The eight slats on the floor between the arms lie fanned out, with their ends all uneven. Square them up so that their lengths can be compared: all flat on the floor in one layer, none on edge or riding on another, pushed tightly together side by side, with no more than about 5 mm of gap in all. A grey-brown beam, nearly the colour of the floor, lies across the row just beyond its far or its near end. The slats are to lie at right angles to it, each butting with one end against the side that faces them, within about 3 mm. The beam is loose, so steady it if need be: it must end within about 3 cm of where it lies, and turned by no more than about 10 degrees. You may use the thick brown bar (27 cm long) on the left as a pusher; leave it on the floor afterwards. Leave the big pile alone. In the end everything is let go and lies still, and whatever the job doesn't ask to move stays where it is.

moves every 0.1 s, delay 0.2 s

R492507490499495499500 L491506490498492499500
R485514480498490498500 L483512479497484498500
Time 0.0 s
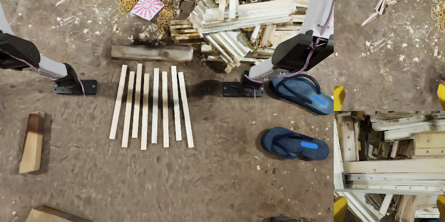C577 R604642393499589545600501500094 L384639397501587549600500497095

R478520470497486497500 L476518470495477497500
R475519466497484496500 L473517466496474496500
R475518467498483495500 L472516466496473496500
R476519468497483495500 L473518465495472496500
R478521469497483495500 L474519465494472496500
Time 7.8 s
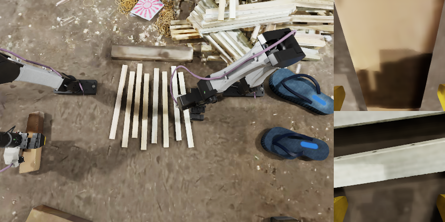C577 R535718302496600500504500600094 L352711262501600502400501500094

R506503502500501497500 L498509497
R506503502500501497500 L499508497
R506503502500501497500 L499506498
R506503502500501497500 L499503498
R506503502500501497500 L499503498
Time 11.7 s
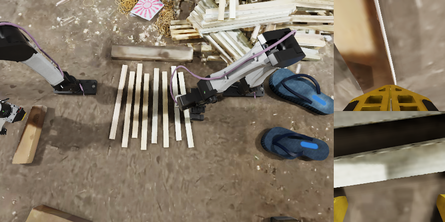C577 R535718302496600500504500600094 L345701290500600501407500537000

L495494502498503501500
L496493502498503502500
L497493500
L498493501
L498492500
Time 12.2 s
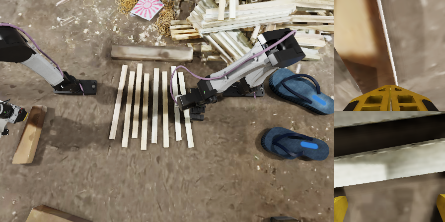C577 R535718302496600500503500600094 L346703289501600502406501535000

L498493500
L499494500
L499496500
L500497500
L500498500
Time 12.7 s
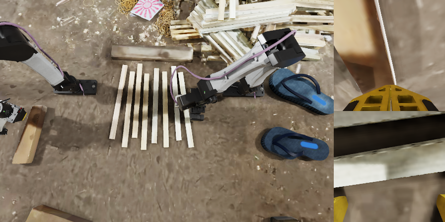C577 R535718302496600500503500600094 L345702289500600501407499536000

L499498499
L499498499
L498498499
hold
hold
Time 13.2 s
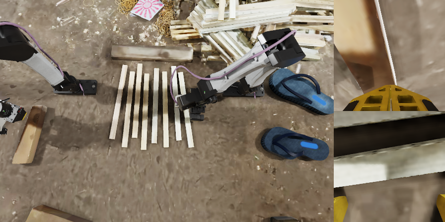C577 R535718302496600500503500600094 L346701290500600501407500536000

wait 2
L502500491500497500540
L503500482499495500540
L504501476499493500540
L505504472500492499540
L505506473500492498540
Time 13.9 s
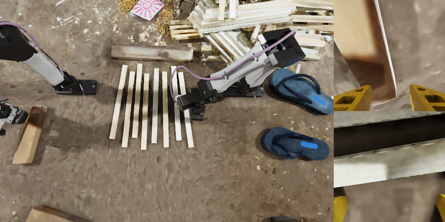C577 R535718302496600500503500600094 L345700287498600500406499534042

L505506472500492499529
L505506472500492499512
L505506471500492499505
L504514475500494499500
L504521479500495499500
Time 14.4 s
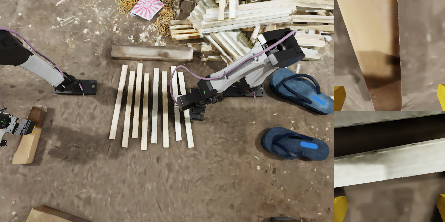C577 R535718302496600500503500600094 L347699277498600499403499524093

L503520486500497499500
L502522491
L502522495
L503524497
L504525499
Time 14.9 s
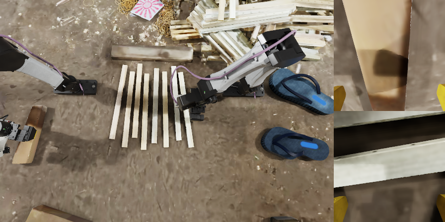C577 R535718302496600500503500600094 L347703271498600498402499519093

L505523499
L505521499
L505521499
L505521499
L505520500
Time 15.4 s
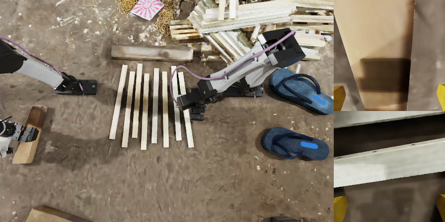C577 R535718302496600500503500600094 L347707271498600498402499519093

L506517500
L506514501
L506513501
L507512501
L507512502502498498460
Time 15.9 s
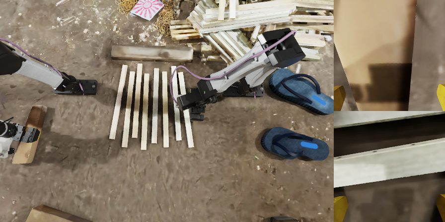C577 R535718302496600500503500600094 L346709270498600498402498519093

L506510502502499498460
L503506501501499499460
L498502501501500501460
L498502501501500501460
L498502501501500501460
